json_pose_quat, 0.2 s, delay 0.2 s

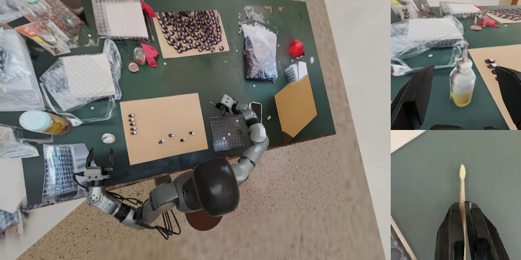R 341 -239 13, 35 49 -80, 81 -59 0, 4. L 191 341 120, 97 -20 -14, -20 -98 2, 61. Camera 176 168 847, 5 -29 -95, -17 -95 28
{"right": {"position": [0.341, -0.239, 0.013], "rotation": [0.145, -0.846, -0.428, -0.283], "gripper": 0.004}, "left": {"position": [0.191, 0.341, 0.120], "rotation": [0.072, 0.751, -0.071, 0.652], "gripper": 0.061}}

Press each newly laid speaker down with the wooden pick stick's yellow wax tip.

{"right": {"position": [0.345, -0.241, 0.014], "rotation": [0.144, -0.846, -0.420, -0.295], "gripper": 0.000}, "left": {"gripper": 0.062}}
